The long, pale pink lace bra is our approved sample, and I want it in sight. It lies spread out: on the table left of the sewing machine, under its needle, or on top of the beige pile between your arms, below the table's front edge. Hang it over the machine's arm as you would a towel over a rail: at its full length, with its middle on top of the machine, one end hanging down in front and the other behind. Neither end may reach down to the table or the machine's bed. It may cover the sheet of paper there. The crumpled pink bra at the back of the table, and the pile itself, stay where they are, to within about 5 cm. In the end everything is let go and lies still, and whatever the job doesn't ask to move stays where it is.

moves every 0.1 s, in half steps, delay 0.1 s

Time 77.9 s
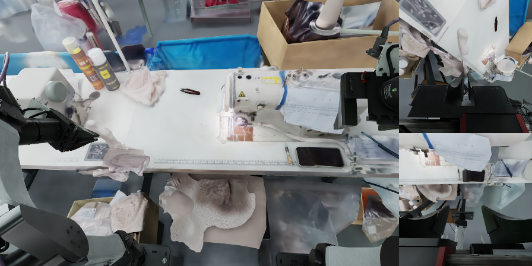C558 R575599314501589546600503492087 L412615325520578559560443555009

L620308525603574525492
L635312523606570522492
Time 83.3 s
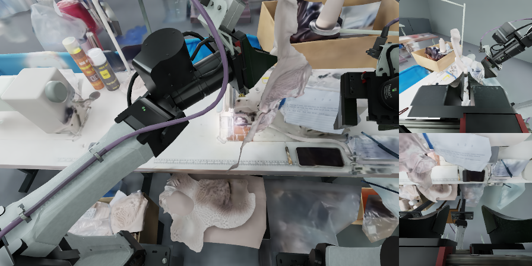C558 R575599314501589546600503492087 L525563331586483548546486412009

L501508502
L501508502
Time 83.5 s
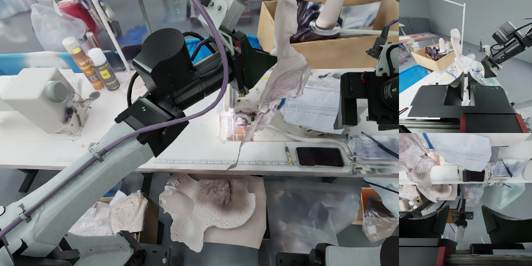C558 R575599314501589546600503492087 L525563331586484548546485412009

L501504502
L502504501
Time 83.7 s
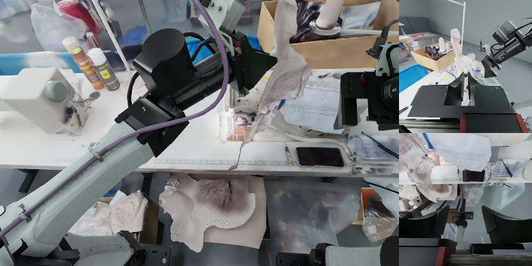C558 R575599314501589546600503492087 L526563331587484548546485412009

hold
hold
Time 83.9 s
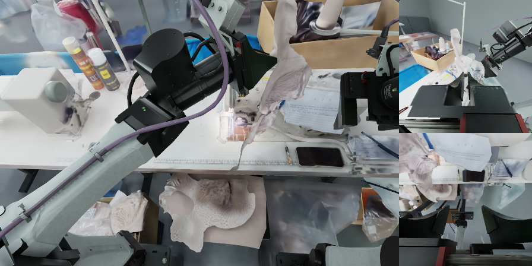C558 R575599314501589546600503492087 L526563331587484548546485412009

hold
hold
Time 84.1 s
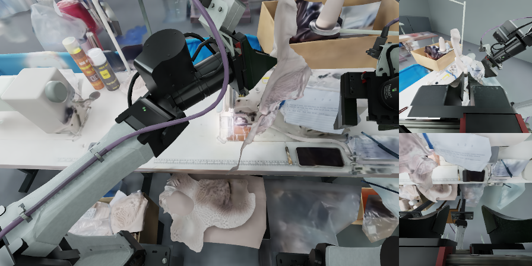C558 R575599314501589546600503492087 L526564331587485548546485412009

hold
hold
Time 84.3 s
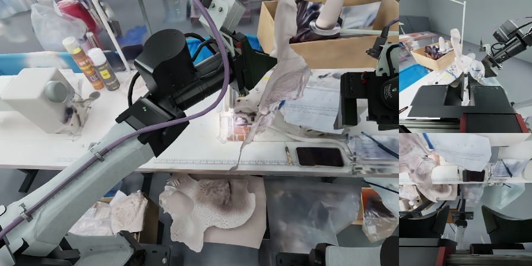C558 R575599314501589546600503492087 L526564331587485548546485412009

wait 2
L504498522499500498491
L510498544495502495491
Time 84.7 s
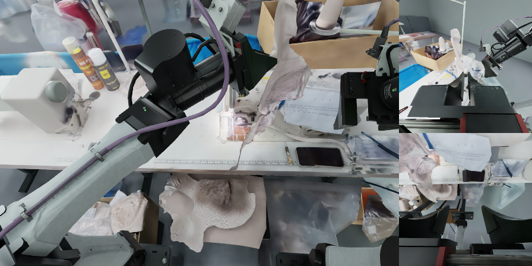C558 R575599314501589546600503492087 L526564331587485548546485412009

L517494571491502489491
L516474592492502483491
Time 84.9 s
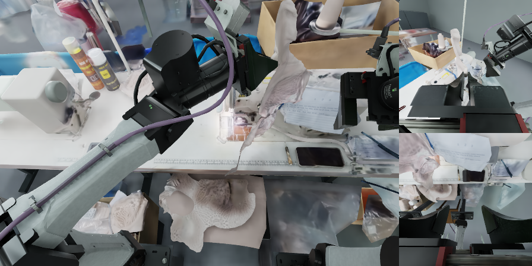C558 R575599314501589546600503492087 L528569335587489548546481413009

L512454597492504477491
L510444596493504473491
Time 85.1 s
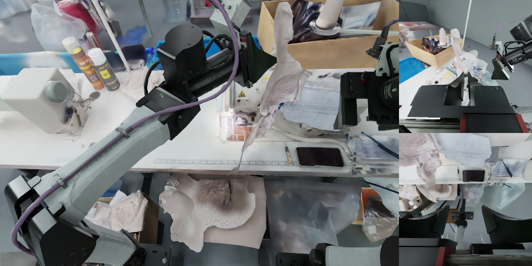C558 R575599314501589546600503492087 L530572344586491550546475415009

L504452597487504471491
L500464598483504472491
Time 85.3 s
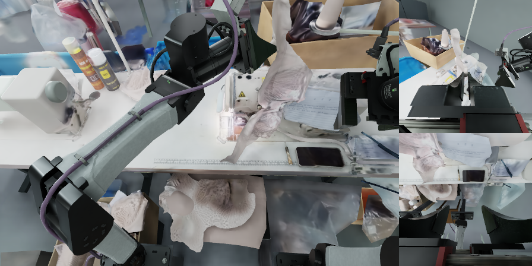C558 R575599314501589546600503492087 L531572353586489550545469416009

L491478597477502473491
L486488600472500475491
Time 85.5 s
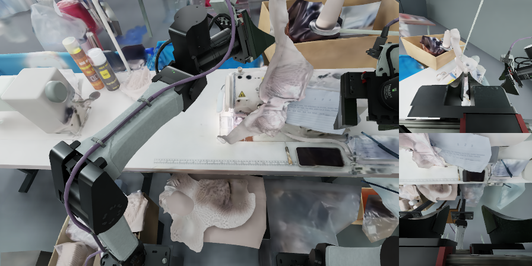C558 R575599314501589546600503492087 L531573362585489551544460419009

L480496594468498474491
L478506594465498476491
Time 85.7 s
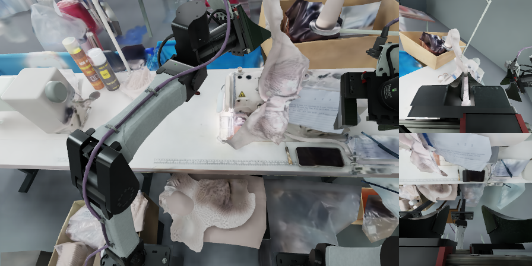C558 R575599314501589546600503492087 L531574371584489553542452423009

L474522584459498476491
L475534582456500477491
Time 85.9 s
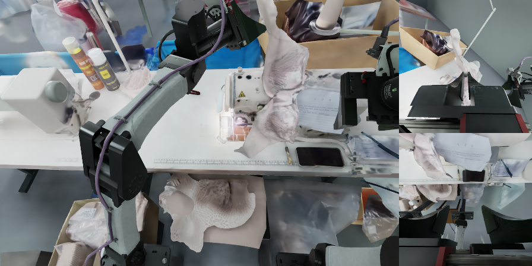C558 R575599314501589546600503492087 L529576378583489555540443429009

L475544576454502479491
L473546573455502477491
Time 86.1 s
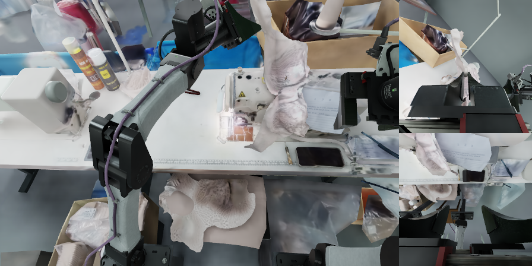C558 R575599314501589546600503492087 L527580385582491557537433436009

L473550565453502476491
L474552561453504476491
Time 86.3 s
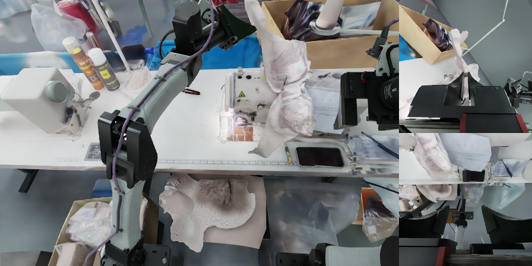C558 R575599314501589546600503492087 L526586391581493558534424444009

L477550552453504476491
L479550546455506477491
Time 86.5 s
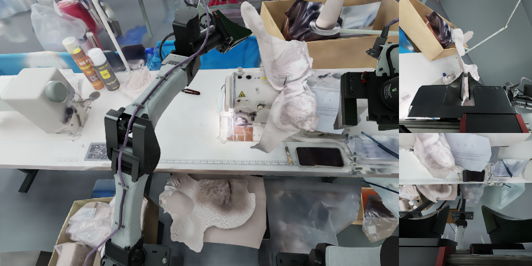C558 R575599314501589546600503492087 L524591396581496559529416454009

L479552538453506476491
L481552536453508476491
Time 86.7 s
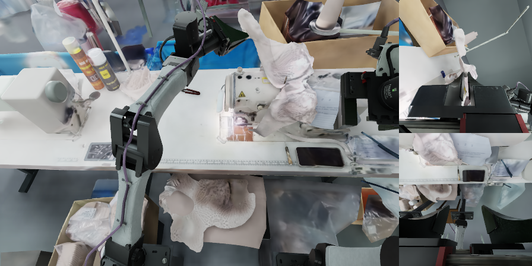C558 R575599314501589546600503492087 L523596399581499559524410464009

L481554530452508478491
L481554524454510479491
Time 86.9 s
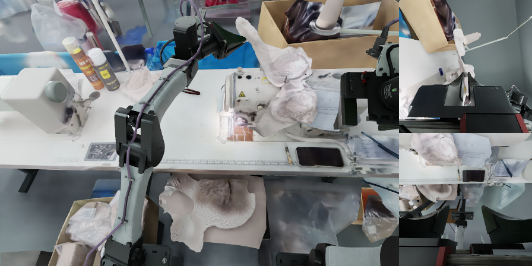C558 R575599314501589546600503492087 L522602402582501557519405475009

L482554514453512483491
L481554507455512483491
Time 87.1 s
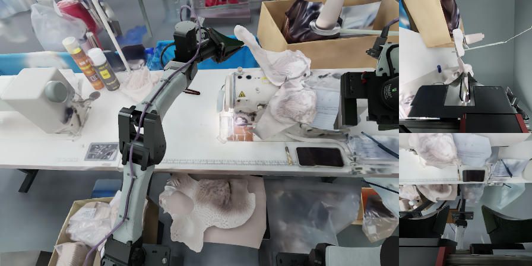C558 R575599314501589546600503492087 L521607403583504556514402487009

L481550501456512486491
L482552497456514486491
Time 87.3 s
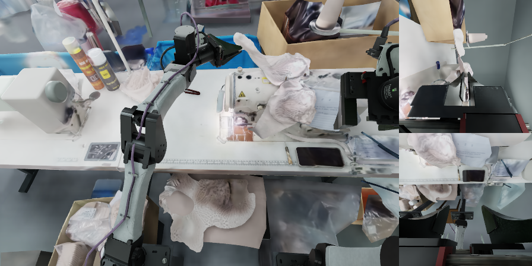C558 R575599314501589546600503492087 L520611404584507553510401497009

L485552496460514489491
L486558498463512492491
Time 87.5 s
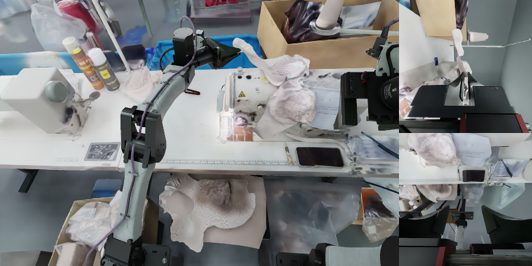C558 R575599314501589546600503492087 L519614403586508550506400506009

L488542499474508495491
L490520499484506498491
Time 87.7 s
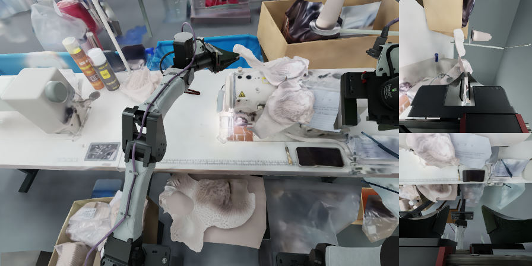C558 R575599314501589546600503492087 L519619403588511547505401515009

L490506499492504498491
L491504502
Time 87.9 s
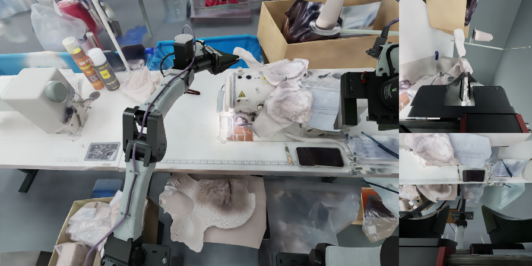C558 R575599314501589546600503492087 L519620403588512546504402518009

L491502504
L491502504
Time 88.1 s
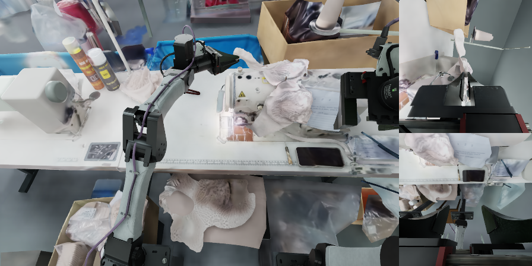C558 R575599314501589546600503492087 L519620402588512545504402519009

L491502504
L493502502
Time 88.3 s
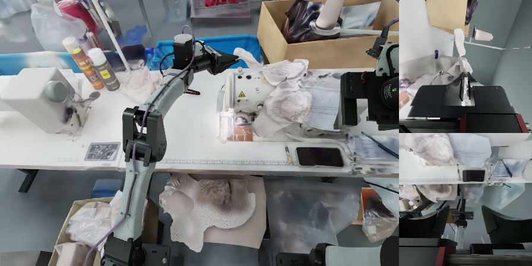C558 R575599314501589546600503492087 L518620403589512545504402520009

L497502503
hold
